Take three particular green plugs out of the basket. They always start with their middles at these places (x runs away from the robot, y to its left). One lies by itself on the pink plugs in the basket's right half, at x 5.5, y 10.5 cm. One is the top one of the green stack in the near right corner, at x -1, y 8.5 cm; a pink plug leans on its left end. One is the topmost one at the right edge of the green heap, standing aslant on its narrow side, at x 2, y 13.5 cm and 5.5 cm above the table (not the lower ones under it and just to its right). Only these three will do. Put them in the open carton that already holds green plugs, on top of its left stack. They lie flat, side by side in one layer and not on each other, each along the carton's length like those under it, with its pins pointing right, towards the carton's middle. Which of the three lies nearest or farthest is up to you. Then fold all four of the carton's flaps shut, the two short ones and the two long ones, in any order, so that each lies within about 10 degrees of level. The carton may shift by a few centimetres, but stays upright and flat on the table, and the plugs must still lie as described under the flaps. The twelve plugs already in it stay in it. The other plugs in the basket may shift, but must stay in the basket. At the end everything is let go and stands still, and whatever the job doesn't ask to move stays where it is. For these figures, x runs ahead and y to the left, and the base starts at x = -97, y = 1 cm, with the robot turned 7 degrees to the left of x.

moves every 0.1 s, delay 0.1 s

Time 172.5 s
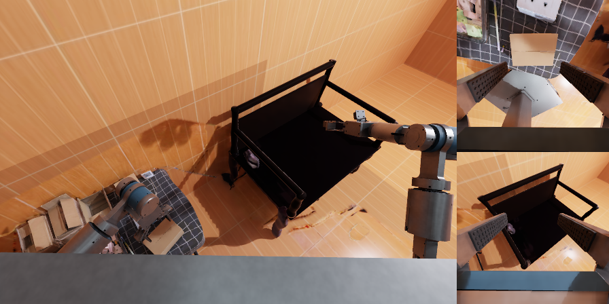C552 R602647397501565576600501498093e606633265 L431722322500600500562500579094e396639254 E500552

hold
hold
hold
hold
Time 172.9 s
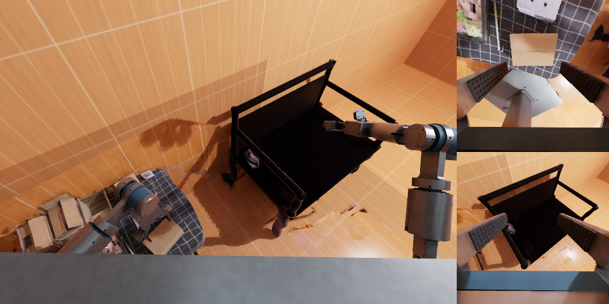C552 R602647397501565576600501498093e606633265 L431722322500600500562500579094e396639254 E500552

hold
hold
hold
hold
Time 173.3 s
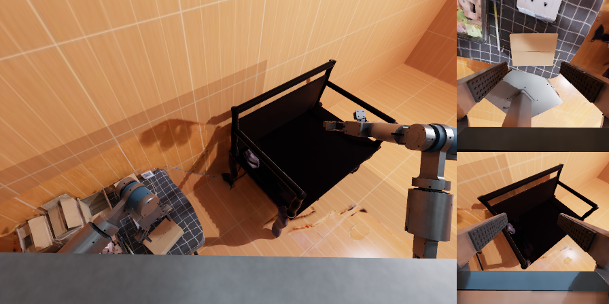C552 R602647397501565576600501498093e606633265 L431722322500600500562500579094e396639254 E500552

hold
hold
hold
hold
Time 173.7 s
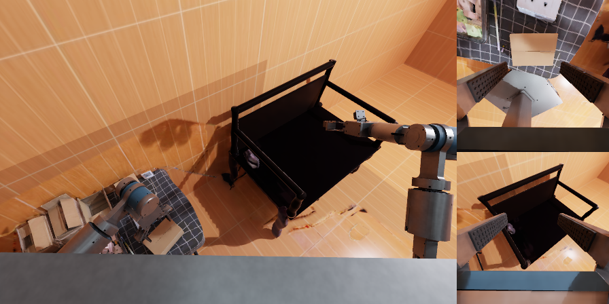C552 R602647397501565576600501498093e606633265 L431722322500600500562500579094e396639254 E500552

done
